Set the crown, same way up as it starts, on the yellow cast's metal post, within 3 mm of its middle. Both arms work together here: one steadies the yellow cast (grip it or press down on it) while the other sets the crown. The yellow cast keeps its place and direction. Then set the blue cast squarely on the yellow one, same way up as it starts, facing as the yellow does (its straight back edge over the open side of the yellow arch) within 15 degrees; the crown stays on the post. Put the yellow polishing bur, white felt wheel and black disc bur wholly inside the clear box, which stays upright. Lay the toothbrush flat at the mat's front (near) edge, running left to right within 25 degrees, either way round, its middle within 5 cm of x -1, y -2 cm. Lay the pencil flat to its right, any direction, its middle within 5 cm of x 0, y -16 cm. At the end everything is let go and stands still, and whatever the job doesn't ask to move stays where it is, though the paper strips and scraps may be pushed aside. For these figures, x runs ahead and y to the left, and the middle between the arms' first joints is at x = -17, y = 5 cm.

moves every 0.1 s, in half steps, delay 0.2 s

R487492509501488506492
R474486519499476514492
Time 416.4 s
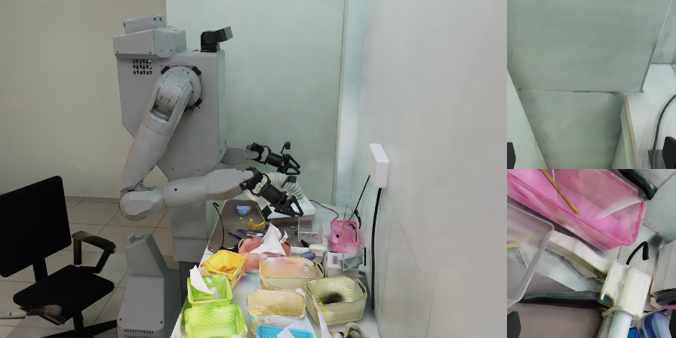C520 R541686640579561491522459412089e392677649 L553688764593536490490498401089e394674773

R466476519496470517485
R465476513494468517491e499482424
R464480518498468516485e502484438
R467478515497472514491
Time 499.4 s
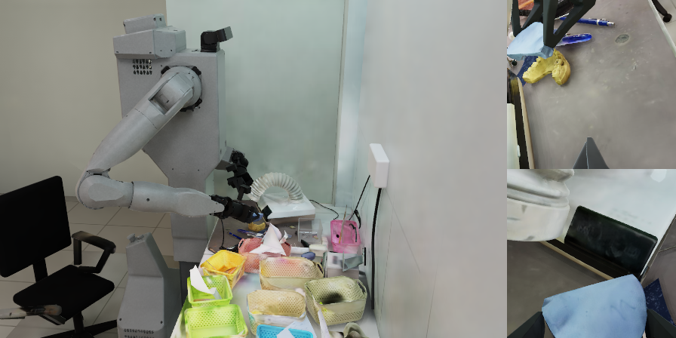C520 R499705680562546564572500431060e367649610 L484702720504542409409538514000e376663785

R487498487506500495490
R485500489506500495490
R491500493
R496502498e501494492
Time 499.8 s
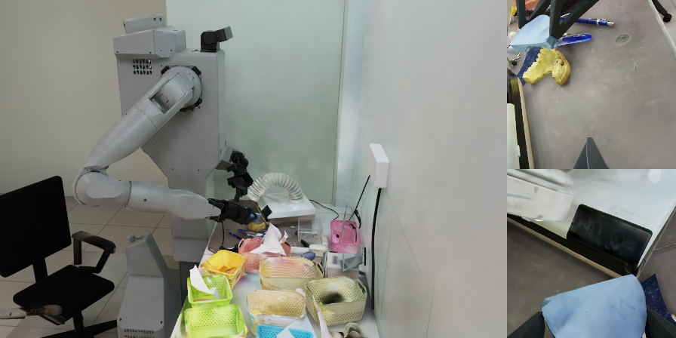C520 R497704678563541566572500431060e366646607 L484702720504542409409538514000e376663785

hold
hold
hold
hold
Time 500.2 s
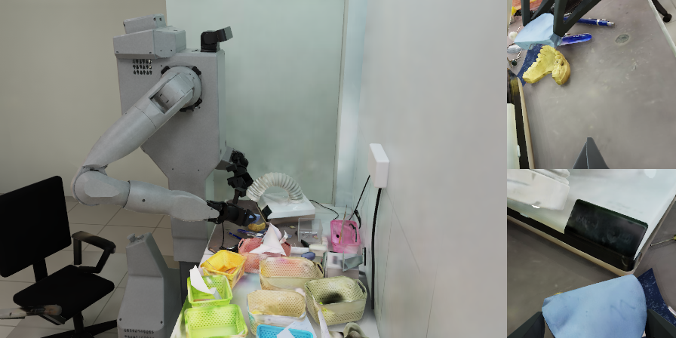C520 R496705677564540566572500430060e365645607 L484702720504542409409538514000e376663785

hold
R507500511
R512502521
R516500519
R517502512
R515504511e518510494
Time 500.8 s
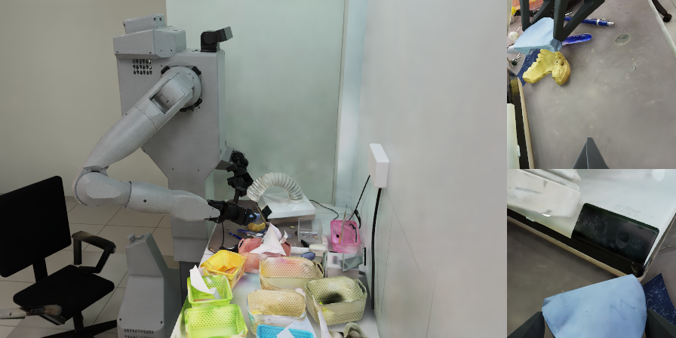C520 R496705680563540566572501431060e366646607 L484702720504542409409538514000e376663785

R513504513e519510490
R511504511
R510502503
R510504501
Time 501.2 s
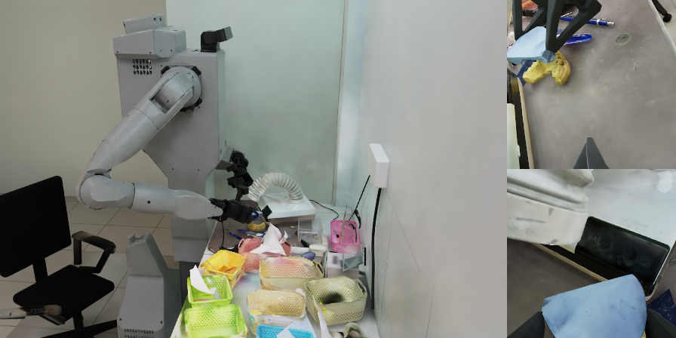C520 R498705684563539567572501431060e369649607 L484702720504542409409538514000e376663785

R511508505
R509508505e515506492
R506504503e511502491
R504502498
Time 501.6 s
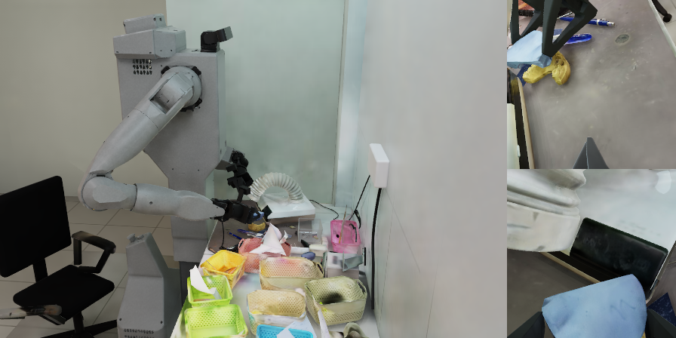C520 R500706684564540566572501430060e370650607 L484702720504542409409538514000e376663785

R502502496
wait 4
R505502493
R507504489
R505504491
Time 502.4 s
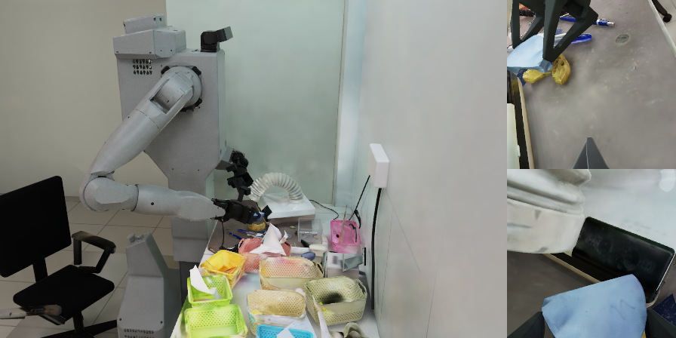C520 R500706685564540566572501431060e371650606 L484702720504542409409538514000e376663785

R502502496
hold
hold
hold
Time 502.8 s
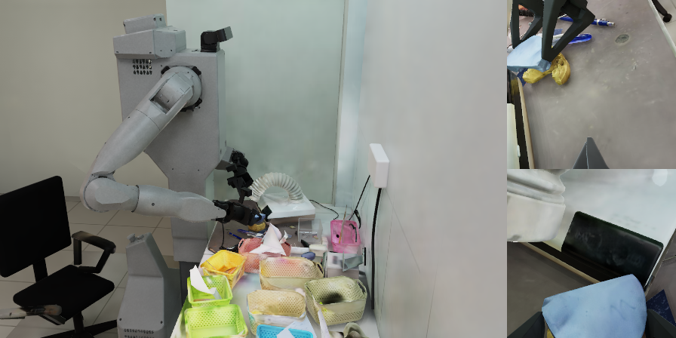C520 R501707683564540566572500430060e372650606 L484702720504542409409538514000e376663785

hold
R498506502
R496510504
R498512502
R498516502
R498516502
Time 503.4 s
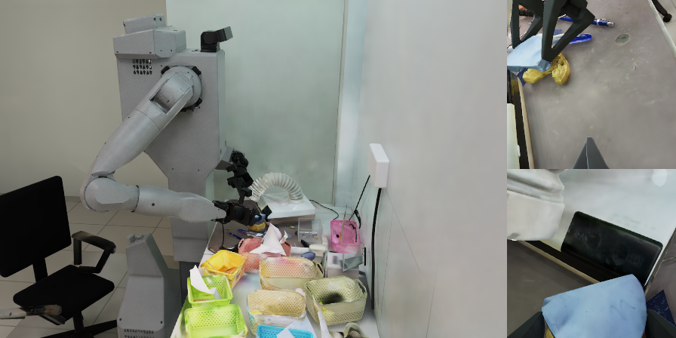C520 R501708683564540566572500430060e372650606 L484702720504542409409538514000e376663785

R500516502e511502493
R500500500
R500500500500500500490
hold
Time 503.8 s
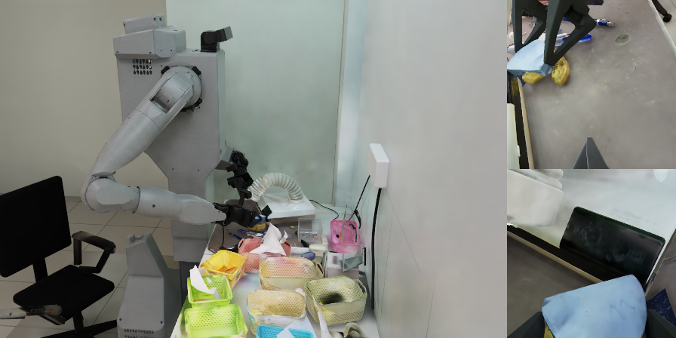C520 R502709683564538566572500430060e373651606 L484702720504542409409538514000e376663785

hold
hold
hold
R500502500500500500516
R500502500500500500516
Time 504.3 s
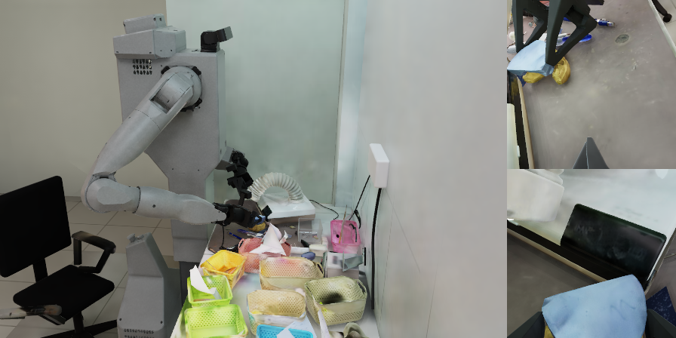C520 R501709683564539566572500430060e373650605 L484702720504542409409538514000e376663785

R500500500500500500513
hold
hold
hold
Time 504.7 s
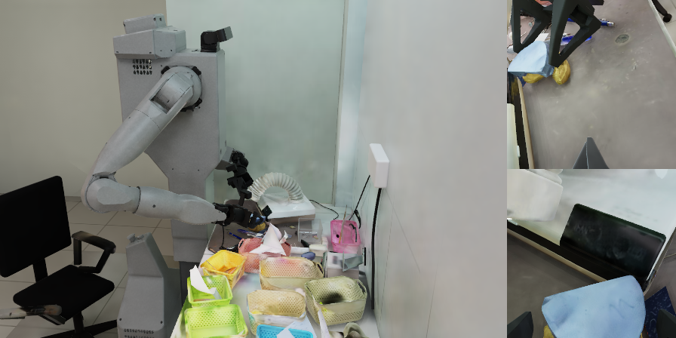C520 R501709683564539566572500430074e373650605 L484702720504542409409538514000e376663785

hold
R487490485
R475480474498500502500
R472484477
R468482479489498511500
R467472473480500520500e500444442
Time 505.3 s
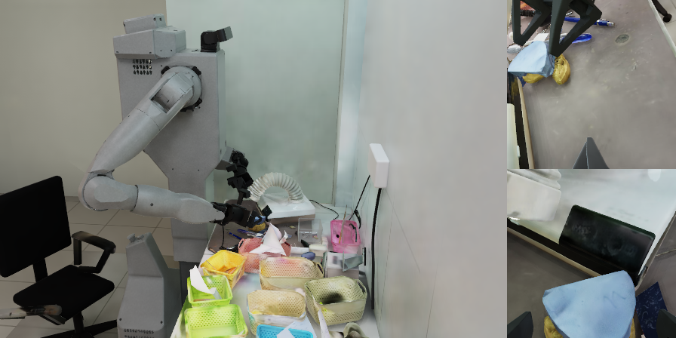C520 R500707680564539566572500430074e372647602 L484702720504542409409538514000e376663785

R470466479482498518500e508446439
R476474484485496513500
R487492489493498509500
R492498499
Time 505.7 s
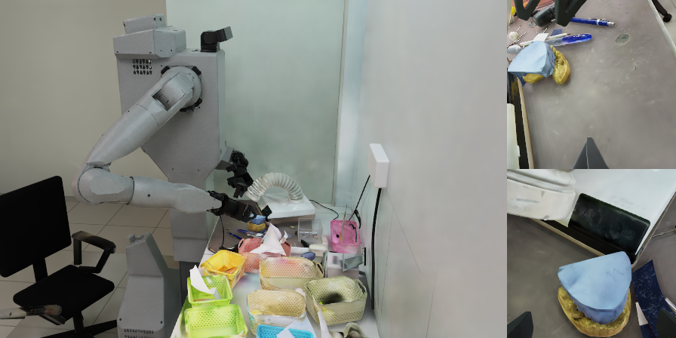C520 R495702676559553561572500431074e372639594 L484702720504542409409538514000e376663785

R494502501
R494502503
R496500502
R496500500
hold
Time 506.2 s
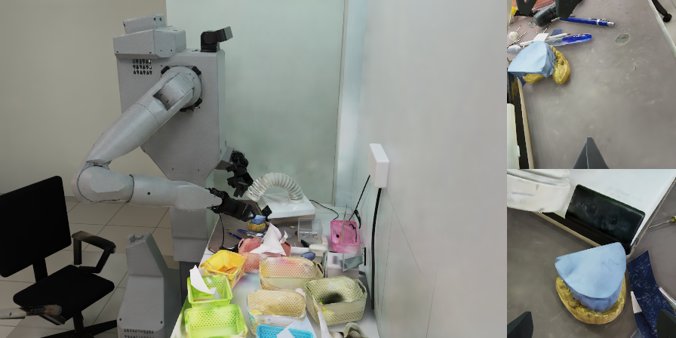C520 R494701674558556560572500431074e372637592 L484702720504542409409538514000e376663785

hold
hold
hold
R516504482490494505493
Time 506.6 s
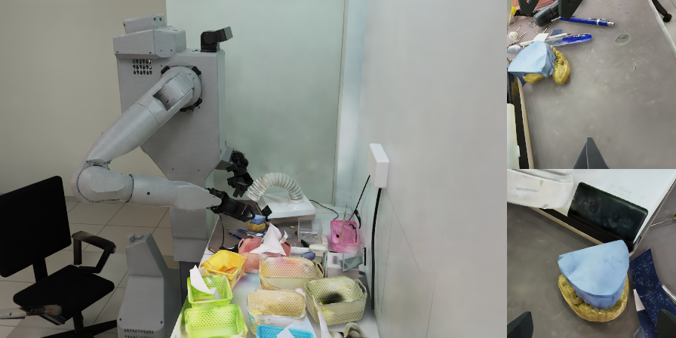C520 R493702675557556560572500431074e373637591 L484702720504542409409538514000e376663785

R533510465481488510493
R553508447473484513486
R565504441471482511491
R559508444471482513485
R542504462480488506491
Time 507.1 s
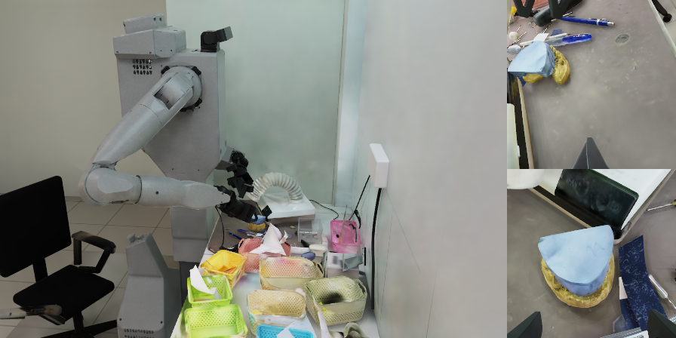C520 R498704669547567558578500438060e381637586 L484702720504542409409538514000e376663785

R540506460479488508495
R543510450475484512491
R554512440470480517491e605492460
R571506429465480513487e613490461
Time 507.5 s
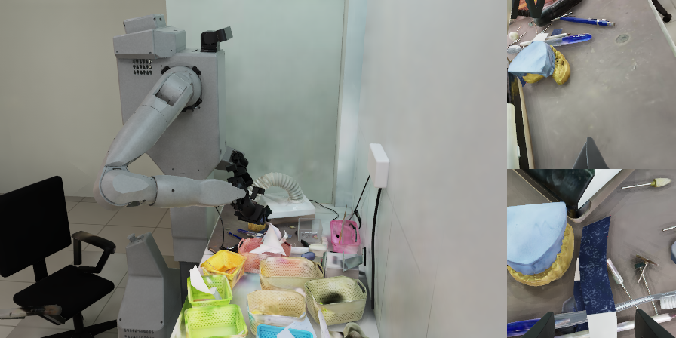C520 R504706662535578552584499446046e395637579 L484702720504542409409538514000e376663785

R573506427465480513492e613490467
R558506438469482515495e598492474
R558506440471484513500e592492479
R558502440473486511500e585492482
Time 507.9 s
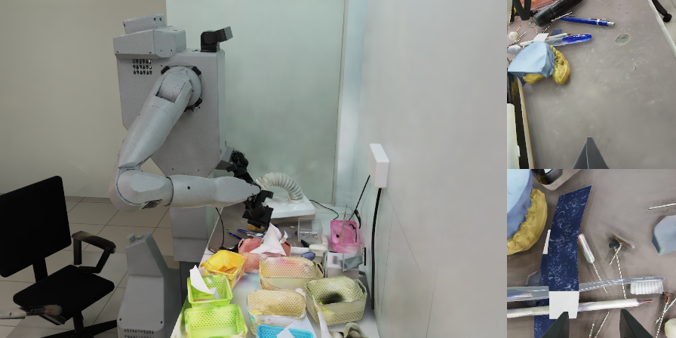C520 R510708656523586545589499455030e408637574 L484702720504542409409538514000e376663785

R555498446477488508500e573492485
R546498455480490506500e559492490
R541496464484494504500e546494494
R530494477490498499500
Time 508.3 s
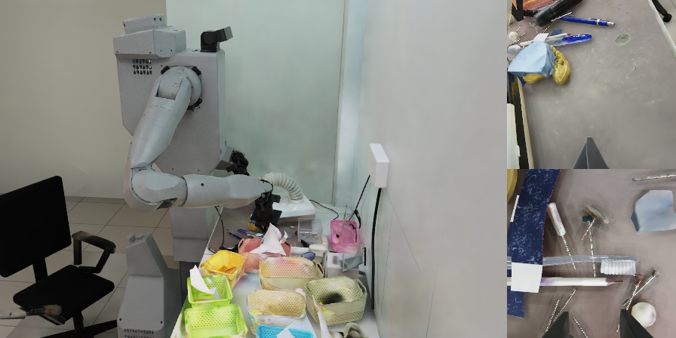C520 R515709649513592536593501463030e418636572 L484702720504542409409538514000e376663785

R521496484494498499500
R509504487494496503500
R511504485494496503500
R520498482492498501500
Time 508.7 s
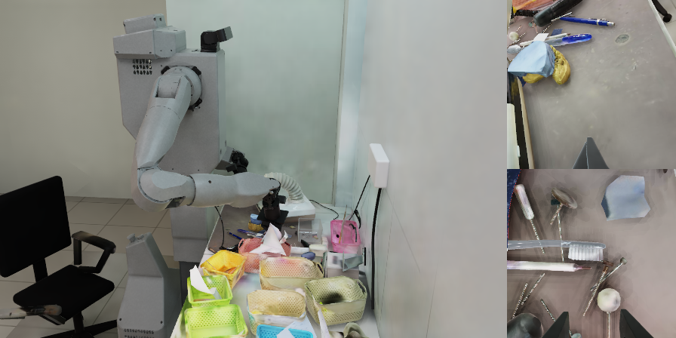C520 R519709646511595530594500466030e424636571 L484702720504542409409538514000e376663785

R517498486
R513496491
R504498498
hold
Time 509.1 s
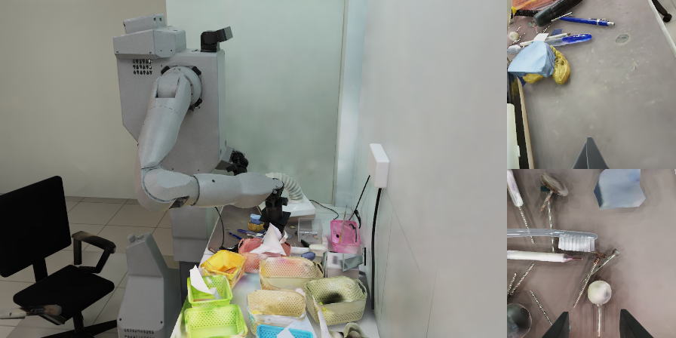C520 R521709644509596527594501467030e427636571 L484702720504542409409538514000e376663785

hold
R502502496
hold
R502516500
R504526500
R502530500
R505516506
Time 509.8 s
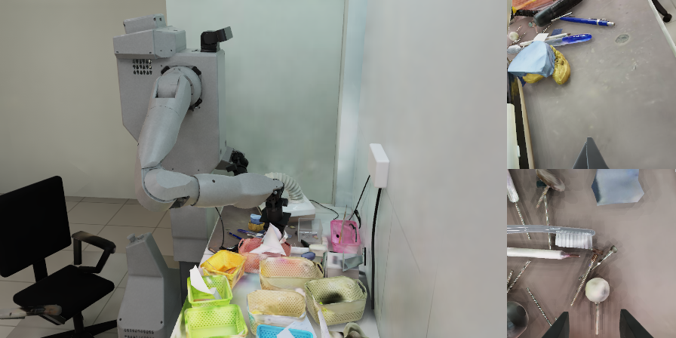C520 R521711643509596526594501467030e427636571 L484702720504542409409538514000e376663785

R505512506
R504514504
R506516503
R504510504
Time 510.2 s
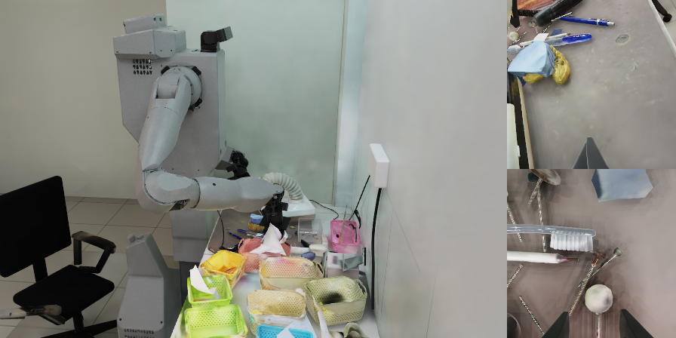C520 R521715643508596526594501466030e427638573 L484702720504542409409538514000e376663785

R507508505
R506510503
R506512503
R504506504502498498479
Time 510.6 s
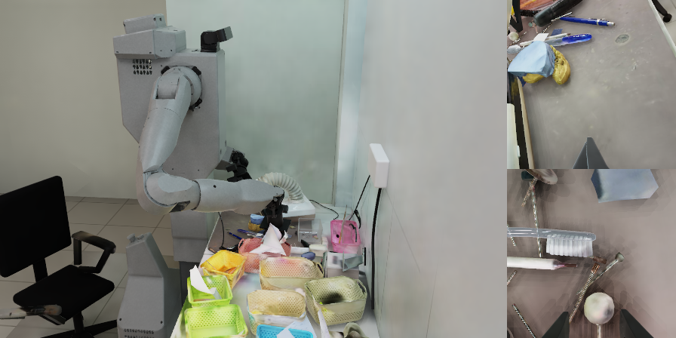C520 R521717643508596526594501466030e427639574 L484702720504542409409538514000e376663785

R504502502502498498479
R504500500500500500490
R502500500500502500494
R504498500500500498494
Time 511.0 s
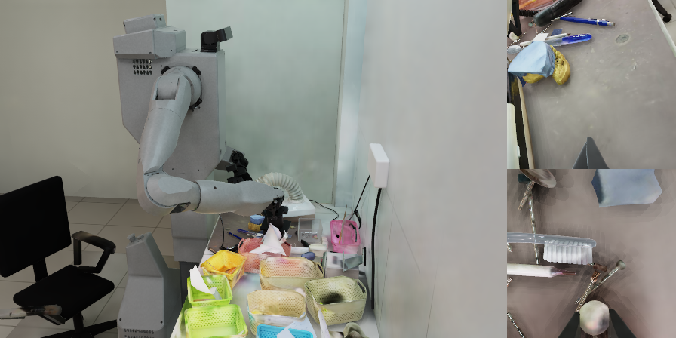C520 R522719644509596527595501467016e427640574 L484702720504542409409538514000e376663785

R502498502500500498494
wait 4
R504476504
R509452505
R533434525496496502490
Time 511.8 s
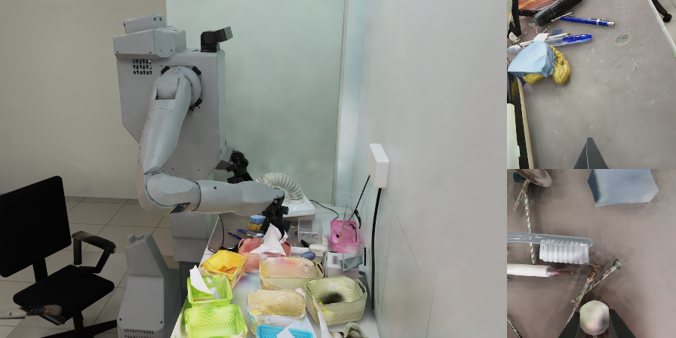C520 R522719644509596526594500467016e428640574 L484702720504542409409538514000e376663785

R564426534490492501490
R591420547486490499504e609520526
R599418565486490501500e628524536
R603430568486490501490e633526545
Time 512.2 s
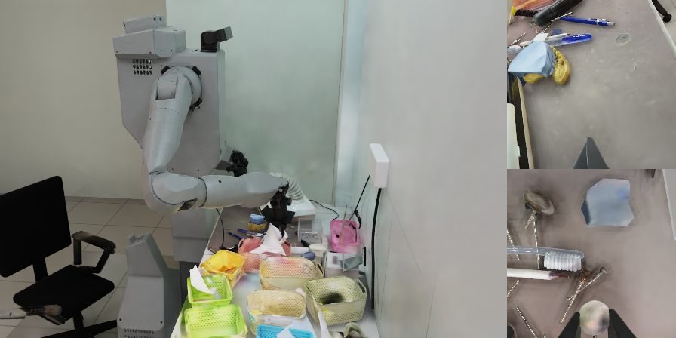C520 R526709647507597523595501469016e434640574 L484702720504542409409538514000e376663785

R605440562486490501490e631522549
R600448557488492501504e621520550
R581460546492494499500e595516543
R568472540494496499490e576514539
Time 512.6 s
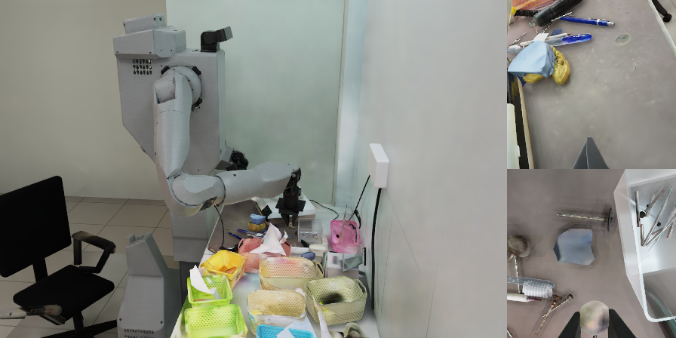C520 R536703654503598518597501474016e448643579 L484702720504542409409538514000e376663785

R551484529496496498490
R530496517498498500504
R517504508
R517502506498500500500
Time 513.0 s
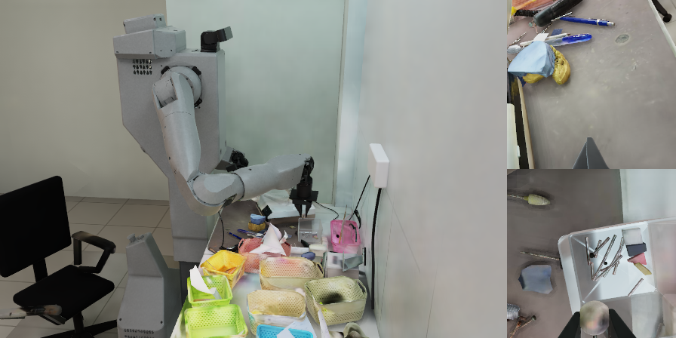C520 R548698662504599514597500477016e462646586 L484702720504542409409538514000e376663785

R511500505498498500490
R511498509e510512517
R511500509498498502504e510514519
R513504511
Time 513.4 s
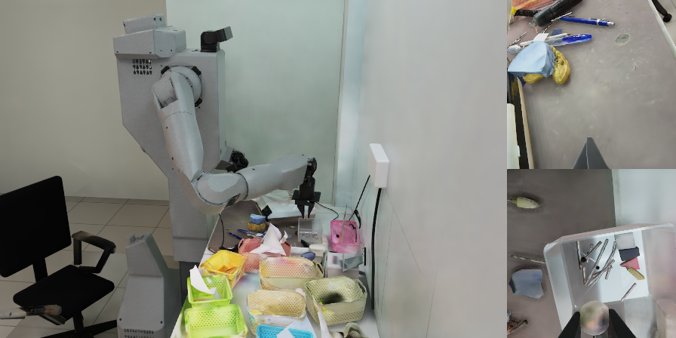C520 R550699662503599512598500478016e464646588 L484702720504542409409538514000e376663785

R509502509500500502490
R504500504
R504498500498500500504
hold
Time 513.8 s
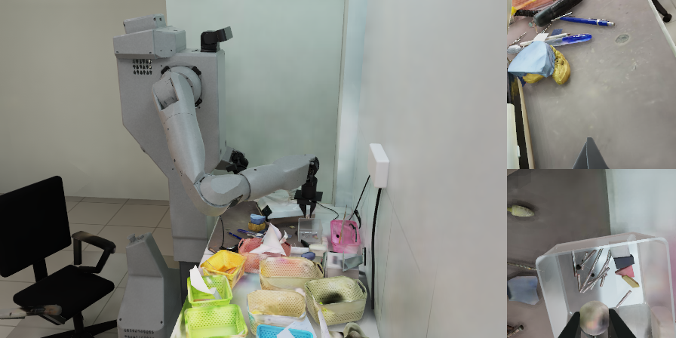C520 R552700664502599512598501478016e466648590 L484702720504542409409538514000e376663785

hold
R500498500500500500490
hold
R500522500500500500504
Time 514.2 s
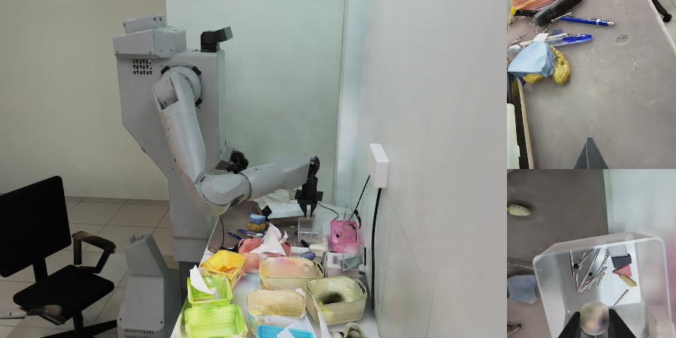C520 R552699664502599511598500478016e467648591 L484702720504542409409538514000e376663785

R502540500
R500538500
R492536503502500502490
R496532500
